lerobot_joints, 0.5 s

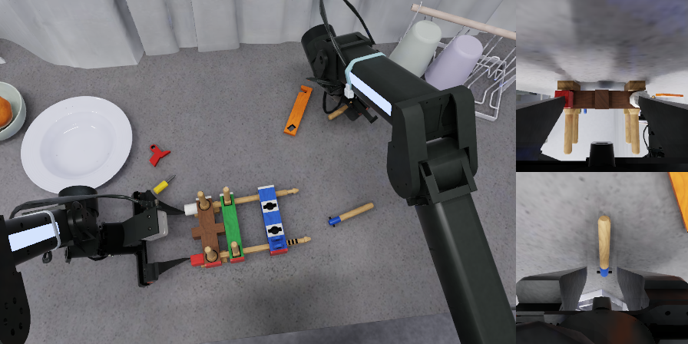R joints 1 162 133 -51 30 72, 545 -332 28, 13 -49 -86, 96 28 -2, 37. L joints 1 140 76 -28 60 97, 358 94 31, -9 -86 -51, 99 -10 0, 88. Camera 157 6 756, 36 -11 -92, -29 -96 1
{"right_j1.pos": 1.0, "right_j2.pos": 162.0, "right_j3.pos": 132.8, "right_j4.pos": -51.0, "right_j5.pos": 29.6, "right_j6.pos": 72.1, "right_grip.pos": 41, "left_j1.pos": 0.6, "left_j2.pos": 139.9, "left_j3.pos": 75.6, "left_j4.pos": -28.5, "left_j5.pos": 59.8, "left_j6.pos": 97.1, "left_grip.pos": 98}

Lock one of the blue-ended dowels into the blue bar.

{"right_j1.pos": 0.2, "right_j2.pos": 163.9, "right_j3.pos": 133.5, "right_j4.pos": -48.7, "right_j5.pos": 28.7, "right_j6.pos": 70.6, "right_grip.pos": 40, "left_j1.pos": 0.6, "left_j2.pos": 139.9, "left_j3.pos": 75.6, "left_j4.pos": -28.5, "left_j5.pos": 59.8, "left_j6.pos": 97.1, "left_grip.pos": 100}
